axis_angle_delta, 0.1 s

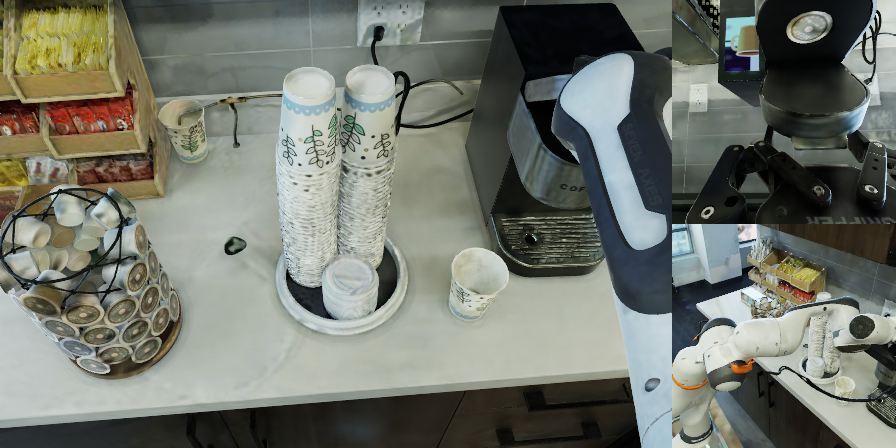R 753 -336 409, 88 5 -46, -4 100 4, 81. Camera 147 -7 850, 60 3 -80, 4 -100 -1

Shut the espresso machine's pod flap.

position: -3.2 0.2 -5.7; rotation: -0.91 0.42 0.00 2.8; gripper: 8.0
